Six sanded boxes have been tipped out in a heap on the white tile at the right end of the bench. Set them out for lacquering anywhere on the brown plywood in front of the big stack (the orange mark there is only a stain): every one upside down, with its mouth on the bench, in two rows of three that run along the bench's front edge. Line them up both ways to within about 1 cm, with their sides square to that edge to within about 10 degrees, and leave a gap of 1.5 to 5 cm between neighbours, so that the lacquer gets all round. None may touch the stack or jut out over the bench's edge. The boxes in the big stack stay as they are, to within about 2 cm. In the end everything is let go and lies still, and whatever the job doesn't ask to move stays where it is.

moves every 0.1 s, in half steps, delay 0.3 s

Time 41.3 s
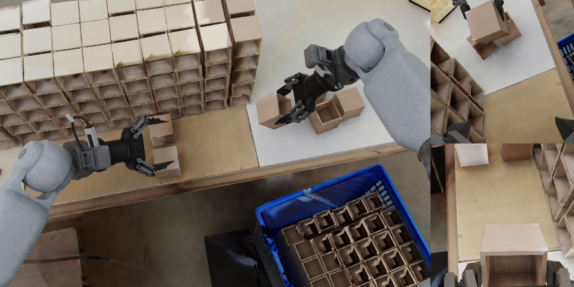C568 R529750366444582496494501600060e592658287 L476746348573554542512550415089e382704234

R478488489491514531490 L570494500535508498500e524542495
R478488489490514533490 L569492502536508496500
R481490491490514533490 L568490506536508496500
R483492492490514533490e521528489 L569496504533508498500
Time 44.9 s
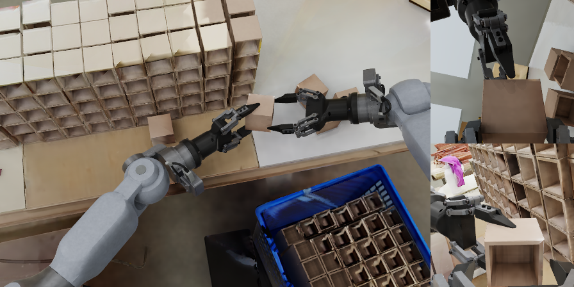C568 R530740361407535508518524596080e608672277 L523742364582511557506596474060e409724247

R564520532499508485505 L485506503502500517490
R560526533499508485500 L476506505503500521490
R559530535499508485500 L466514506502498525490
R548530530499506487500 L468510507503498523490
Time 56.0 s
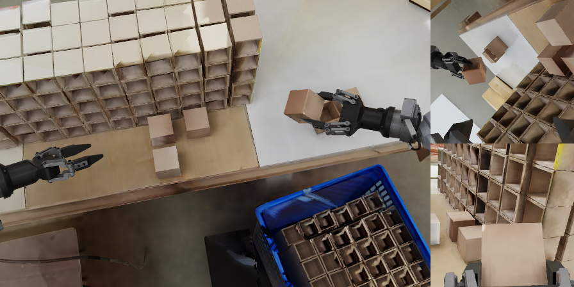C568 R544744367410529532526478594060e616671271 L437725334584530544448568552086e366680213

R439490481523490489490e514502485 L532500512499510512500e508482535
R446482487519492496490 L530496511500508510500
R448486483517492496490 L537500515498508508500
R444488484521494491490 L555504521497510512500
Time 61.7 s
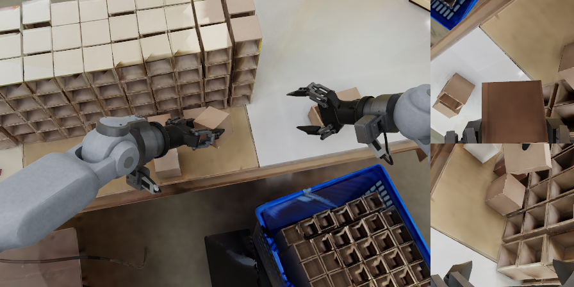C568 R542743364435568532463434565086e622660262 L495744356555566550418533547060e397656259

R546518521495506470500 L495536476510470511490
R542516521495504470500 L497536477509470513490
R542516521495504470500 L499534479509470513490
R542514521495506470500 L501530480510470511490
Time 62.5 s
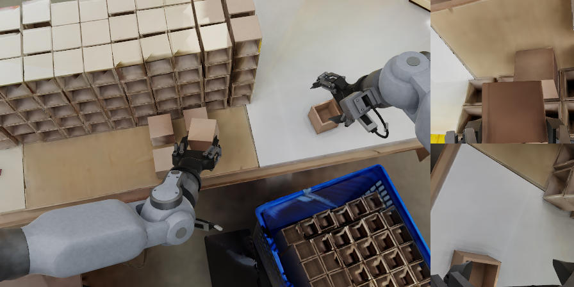C568 R560751373473592529445460573086e612653272 L490752352512559580401510507060e408661267

R515504506496504481500 L499518494506484508490e526556512
R513504507497502485500 L500520492501488502490
R521506505496504481500 L495514497503486505490
R517506506496504481500 L501516496505486505490
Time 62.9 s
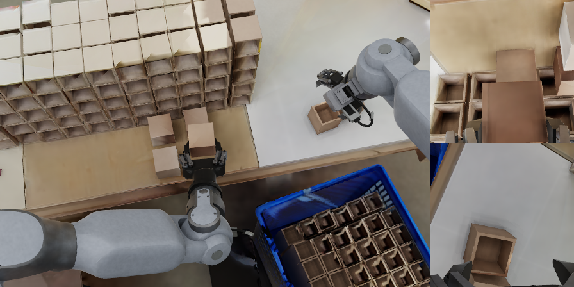C568 R563752375491596526440474576086e604650278 L490755351492553585401502489060e420667273

R515506506496502481500 L499520496501492502490e510546500
R519508505496504481500 L499524496e489552493
R516508504496504483500 L493526494
R512506503498502489500 L499516496
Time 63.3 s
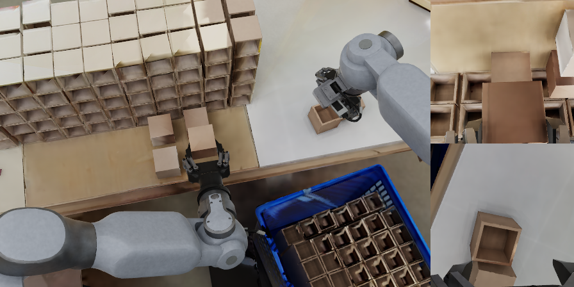C568 R567753376504597524439483578086e598649281 L490756351484549586402500482060e424673275

R506502501 L499510498
R504502499 L499508498
L499506496
L499506496
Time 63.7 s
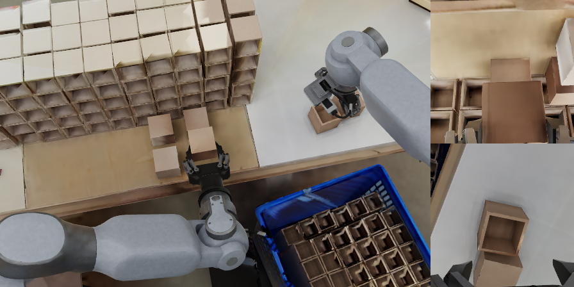C568 R568754377512597523440489579086e594649284 L489758351483550585402500481060e423678274

L499506496
L499506498
hold
hold
hold
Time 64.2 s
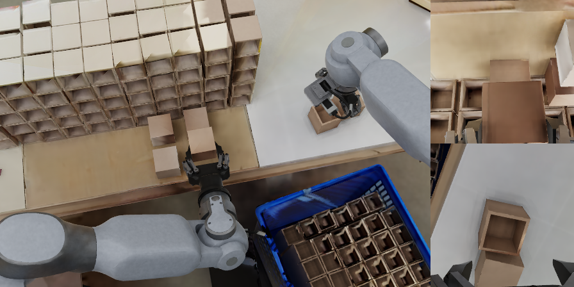C568 R568754377512597523440489579086e594649284 L489759350483550585402500481060e423679274

hold
R498508500500508492500 L500520498
R495518497501514486500 L500538498
R481540491501518480500 L500554498
R480556487502522476500 L500556500e497566487
R476566488502522476500 L498550500e492570484
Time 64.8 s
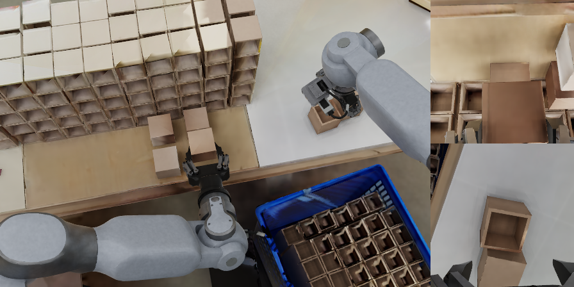C568 R568755377519595523444491582086e589650286 L489762350484550585402500481060e423682273

R484566490502524476500 L493548496
R497556495501520480500 L496532501500498502506
R506544501500514484500 L500526502
R521536507502508490500e462528511 L502522500e492542484
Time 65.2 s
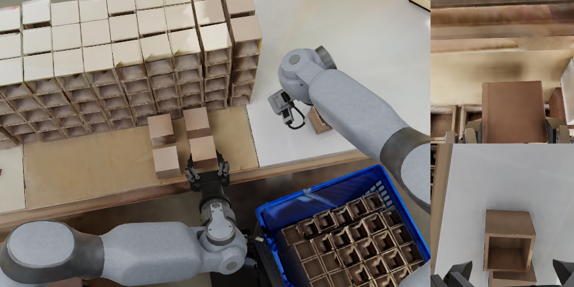C568 R564767375539590520458498591086e577655292 L489772350484550585402500481060e423691272

R520538509e482522506 L498518500e486546480
R523530508 L493514496499498498522
R516526504 L498504501500500500522
R509520504 L500500502500500500516
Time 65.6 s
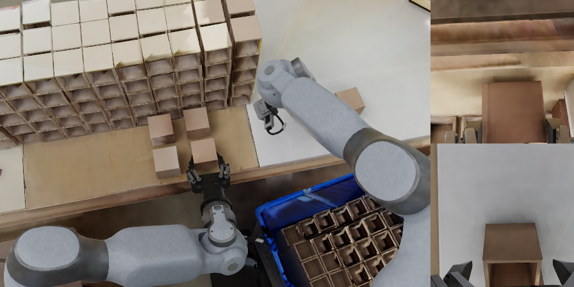C568 R567775376546587519463500593086e568662295 L489777350483550585402499481060e424696270

R510518502 Le492518490
R506510501498502501460 Le494518490
R502504500498500501460 L497504497
R498500501500500500469
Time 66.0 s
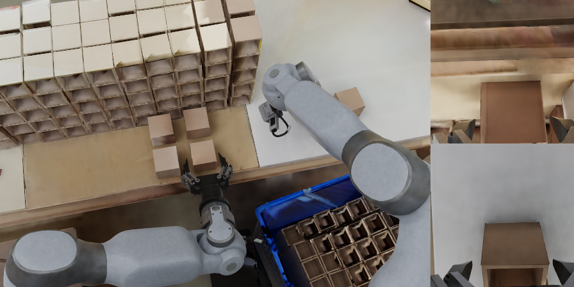C568 R569779377547587519463500593086e567665296 L489777350484550585402500482081e422699269

R496502501500500500485
R496502499500500500485
R498502500500500500485
L500482492
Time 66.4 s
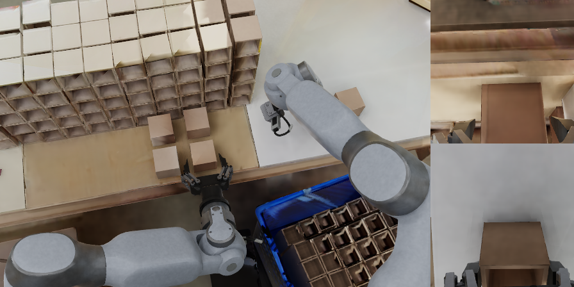C568 R570780377547587518463501593060e567666296 L489777350483550585402500481081e422701268

L502462484
L509440480
L510430476
L509438480e484482500
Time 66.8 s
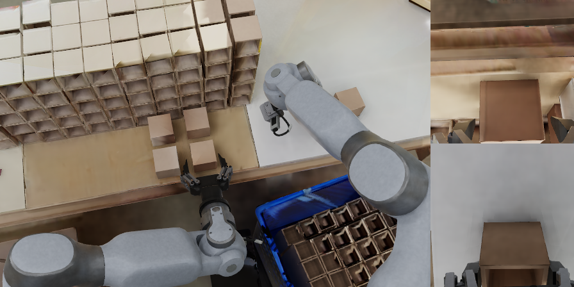C568 R570780377547587518463501593060e567666296 L489774348483550585402499480081e421699268

R498482500 L510432476e484480500
R498464500 L509424471
R500444502501500504490 L512428476
R501438502500502508490 L509444481
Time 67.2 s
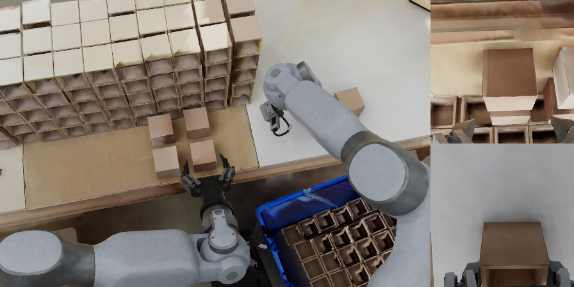C568 R569780376547587518463501593060e568664296 L489762343482550585402499480081e418694269

R491450496499502512490 L505472489
R481464493499500514490 L504486499
R482474489497498512490e513468491
R487476493498500510490e508470492
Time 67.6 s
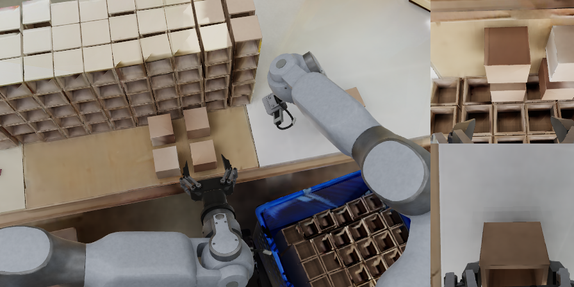C568 R568769376542589517464499593060e571658294 L491750340483550585402500480081e417688270

R495478497501500506490 Le507480506
R500486500 Le508476508
R499490498499500504490 L504496501
R491488496498500508490
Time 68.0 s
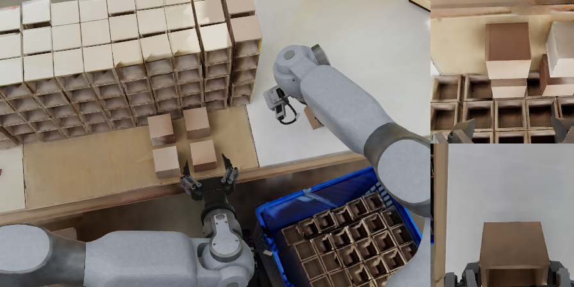C568 R565766374535592516463498593060e574654293 L490751339483551585402500480081e417686271

R491484496499502512490
R492484498499502512490
R494488499500500508490
R498490501 Le505484505
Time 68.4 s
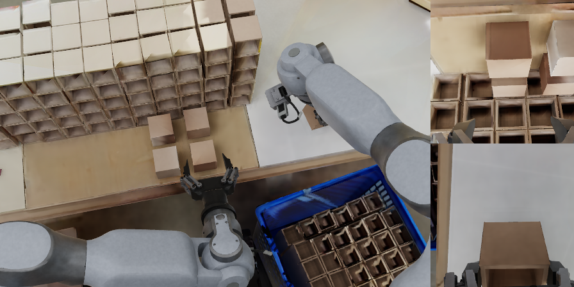C568 R563764373531594514464498593060e576652292 L491750340483550585402500481081e418684271

R500494502e494490499 Le505484505
R501494502e494490501
R505494503
R503496503
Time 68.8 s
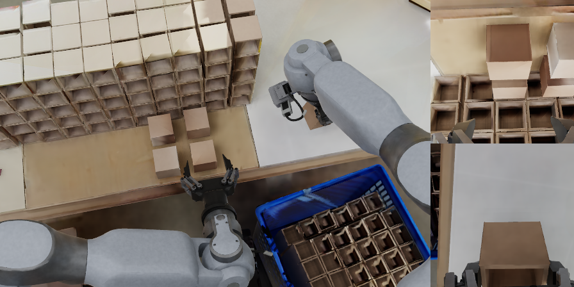C568 R562763372527595514464496593060e578651291 L491750340483550585402500481081e419683272

hold
hold
hold
hold
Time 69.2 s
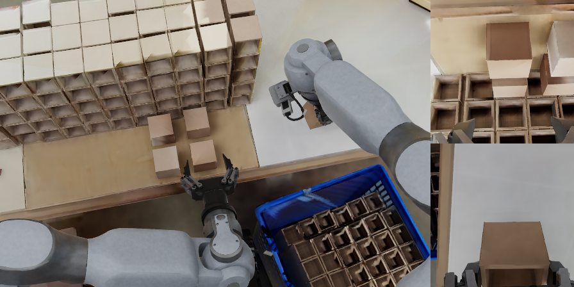C568 R562763373527595514464496593060e577650291 L491751340483550585402500481081e419682272

hold
hold
hold
R494498499498502510490
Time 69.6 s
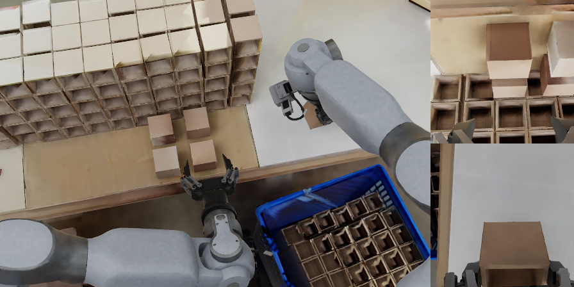C568 R563763373527595514464496593060e579650291 L491750340483550585402500481081e419682272

R488496497497504522490
R484492498495508530490
R478490497494508532490
R468486494496508534490 L501500502497504489509
R467486490495510536490 L505498505493510478509
R459484490493508537490 L498494508492510471506
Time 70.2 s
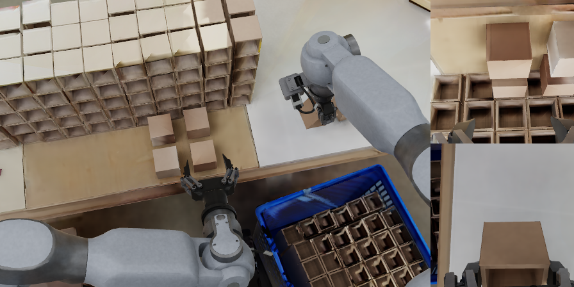C568 R559761372509599510468493595060e584651289 L491750340483550585402500481081e417682271

R455482489493508537490 L502494507493510469500
R453480489495510538490 L504494507491512469500
R454480487495508538490 L504494509491514469500e435506455
R452482486493508537490e523512489 L503490513491512467500
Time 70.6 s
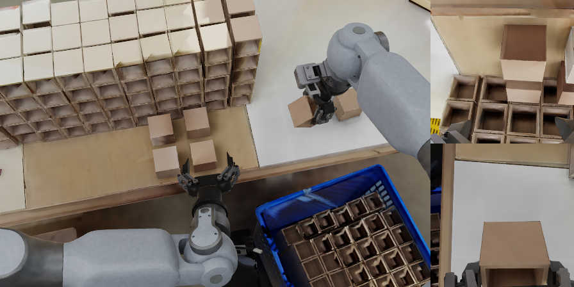C568 R550758370483598506476490597060e592654286 L493750341500556583402518489089e407682266

R451482488493508537490e521514491 L507490514490512465500
R459484490493508535490 L508488518490512465500
R460484488493510535490 L505490524491512467500
R454482487493508535490 L507490524491512467500
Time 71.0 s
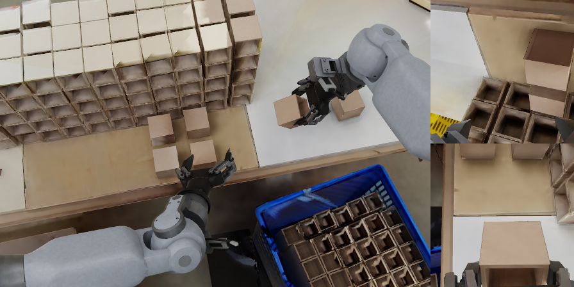C568 R540753367457590504485489598060e598657284 L497748343524559577409541498089e395684257

R452480486495508538490 L507490524490510465500
R454482487495508538490 L508488527490510465500
R458484486493508537490 L508490529490512467500
R462486487493508537490 L506492528491512467500
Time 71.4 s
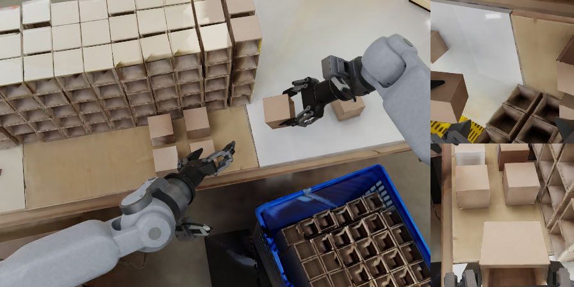C568 R530749365435576504494490599060e602663281 L500745346547554570422563503089e388687250

R467488490493508537490 L505494530491512467500e501534488
R475492492494508534490 L506498526490512467500
R479492493494506532490 L509496529490510465500
R485494494494506532490 L512498526490512465500
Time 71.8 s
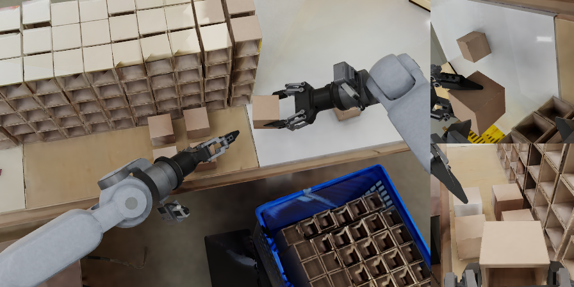C568 R522745363417555505503494600060e606670279 L505743350567544560441581506089e387692248

R489498495493506527490e496524501 L511502523490512467500
R496500499496504516490e495504505 L509504523489510469500
R500506498 L509506521489512469500
L516510520493508478500
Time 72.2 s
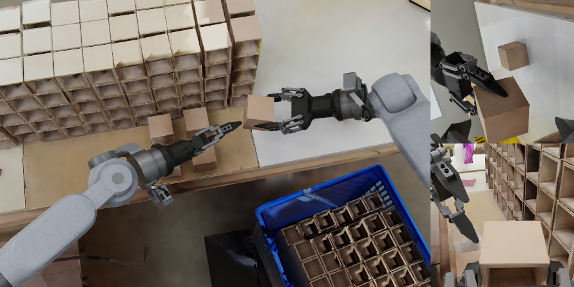C568 R518743362407535508508500600060e607676278 L509740354582528549465593505089e391698249

L519514525495502486500
L534510523498502493500
Re495486505 L541512524
Re494484507 L536510521
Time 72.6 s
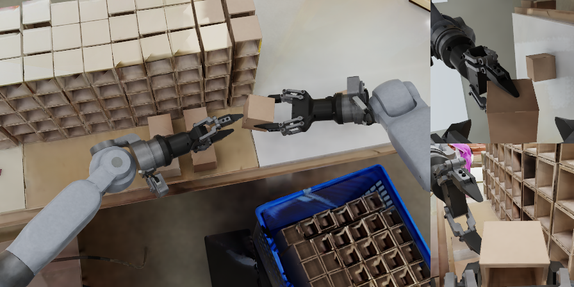C568 R519744362406534508508500600060e606677279 L513741357589516542482598502089e398703253

L529510517
L519510517
L516508512
L506506508500498502460
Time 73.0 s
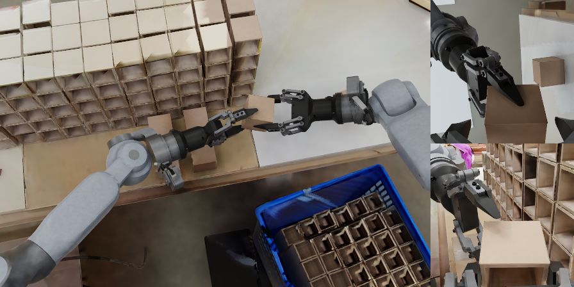C568 R518744362406534507508500600060e606675279 L521742361590515542483598502089e405705257

L499504504500498502460
L498502500500500500466
L498500500500500500485
L498500500500500500485
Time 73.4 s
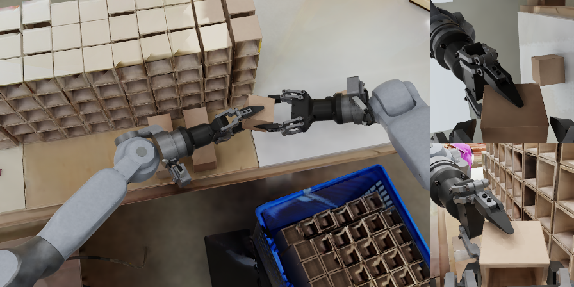C568 R519744362406534508508500600060e606675279 L523743363589516542482598501060e407706259

L498502500500500500485
R500500500500500500520
R500500500500500500521
R500500500500500500517
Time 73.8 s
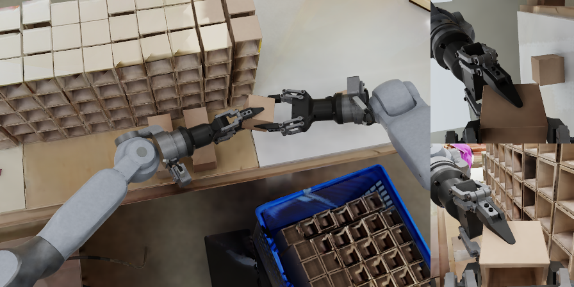C568 R519744362406534508508500600060e606675280 L523743363589516542482598501060e407706259

R500500500500500500505
hold
hold
hold
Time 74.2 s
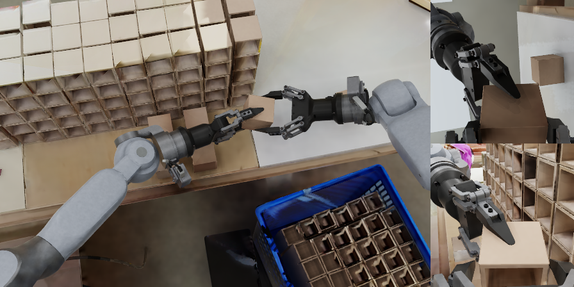C568 R519744362406534508508500600080e606675279 L523743363589516542482598501060e407706258

R521492497
R544484496
R566480499501502494500
R572480501502500490500e521468482
R545484501501500494500e510476492
R547500511504500484506 L485498494498498508490
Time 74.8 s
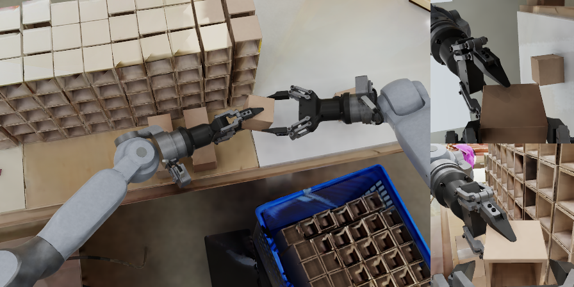C568 R526741361407535508508500600080e608673278 L523743363589516542482598501060e407706258

R560510515506498475506 L470496487498498518490
R555502519507500479505 L476488488501498515490
R551508520507500479500 L467486482501498513490
R556516522506498475500 L449494471500498518490
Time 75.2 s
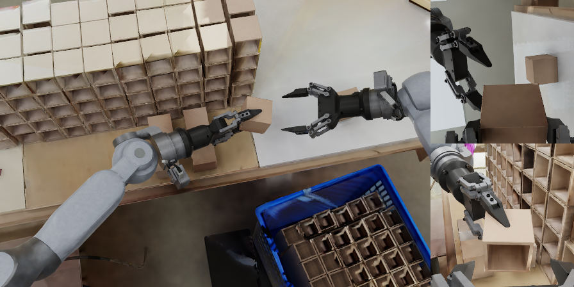C568 R536741362411546507506496600084e609669277 L519744362587522543476597499060e404704257

R556512526506498475500 L436488476500498518490
R548512522506498477500 L442486478500498518490
R541512518506500477500 L440496477500498518490
R537512517508498475500 L433496480500498518490
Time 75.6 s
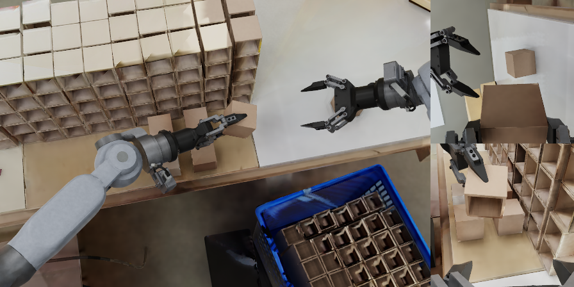C568 R547743366420559508504491600085e608665277 L509743358583532545465594499060e395698252

R522506510506498485500 L458498486501500513490
R517504508503498486500 L457496492501500513490
R523510508505498479500 L445504491498498516490
R524506512506498475500 L425502496499496520490
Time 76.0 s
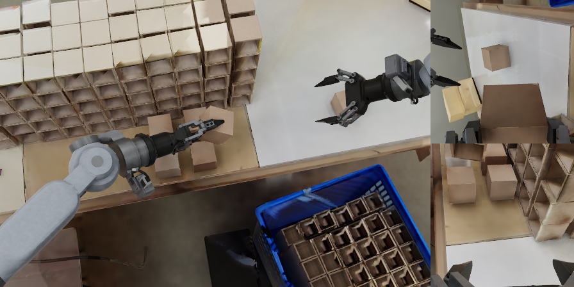C568 R554745370429570511501486599085e607661278 L497742355578542547454589498060e386692247

R513504505504498484500 L456500494499498512490
R513504505503498486500 L457502498501498513490
R523510508505498479500 L443512499500498516490
R522506511506498477500e485464503 L425510503499498520490
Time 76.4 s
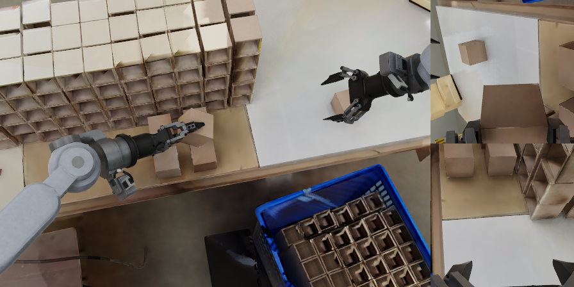C568 R558746372440579512497482598085e605657278 L485743354572550547444583496060e382688243

R511504505503498486500e487474503 L452506503499498512490
R519508505505498481500 L453506507501496515490
R529512509507498471500 L439514506499496522490
R517504508506498477500 L447508508500498518490
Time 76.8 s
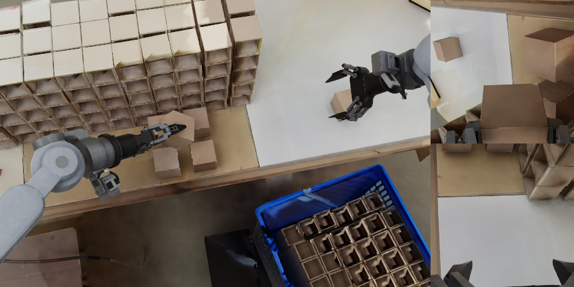C568 R562748373450586514493480598085e603652279 L474745354566558548436577495060e379684240

R521506507506496475500 L454506510499498520490
R535512510508496467500 L451514509497496528490
R526510510510496465500 L451510515499494531490
R524510510508496465500 L457510514499496529490
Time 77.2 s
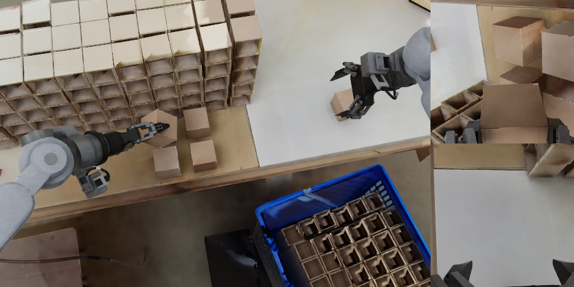C568 R568750376467593518488477597085e600647279 L463748354555568548425566493060e378681240

R521510505509496463500 L459512515499496529490
R517506506509494461500 L458514519499496531490
R516506502509494463500 L464512520499496529490
R516508504509496463500 L467512519499496529490
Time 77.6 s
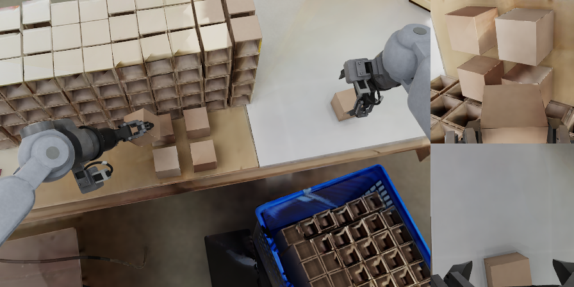C568 R574751379492596525479474594086e595641280 L452751357538578549413549489060e380678242

R518508502509496463500 L468512515499496529490
R514508503508496465500 L474510514499496529490
R514506503508496469500 L478508513499494531490
R514508503505496470500 L481506512499496531490e532476537
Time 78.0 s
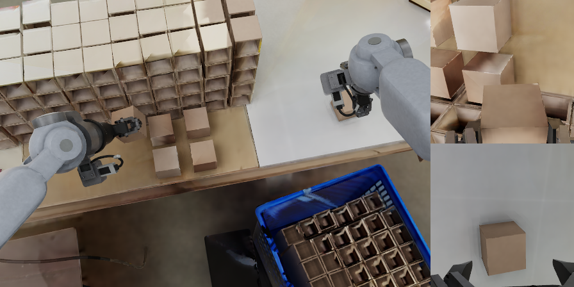C568 R578752380518593532469474592086e586636282 L445755360519585549405529486060e383675247

R509508498502498484500 L492502506500498518490e520478521
R501506496 L488504505500498516490
R504502499 L486508505500496518490
L494508507500498518490
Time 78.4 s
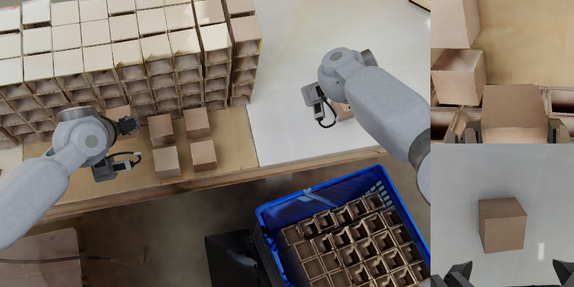C568 R580753381534587536463477590086e579635285 L441756362502587549402511483060e388672253

L497508505502498511490
L497512503
L498516500
L500514498
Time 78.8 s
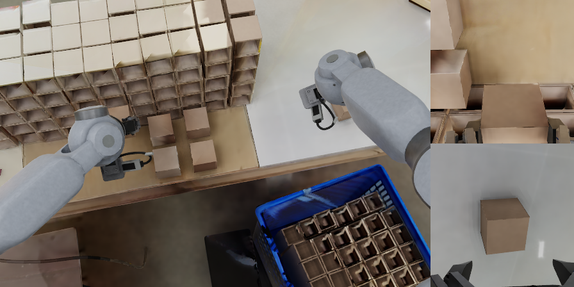C568 R581753381534587536463477590086e579635285 L439758363491587549402501481060e391671256

L502506500
hold
hold
hold
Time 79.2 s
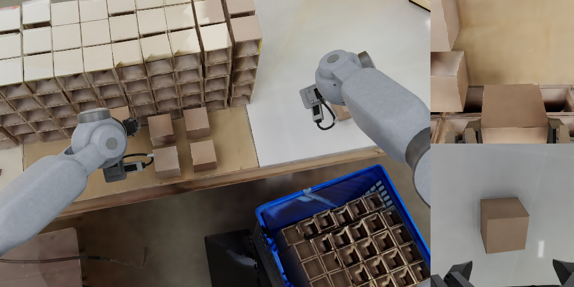C568 R581753381534587536463477590086e579635285 L439760363491587549402501480060e392672256

R500502500501488496500 L500522500
R502504500504476493500 L500542498500502502490
R503508495504470493500 L499560496
R502512492502468492500 L500560498
R502514490502466490500 L499554498
R504514491504464491500 L499546498
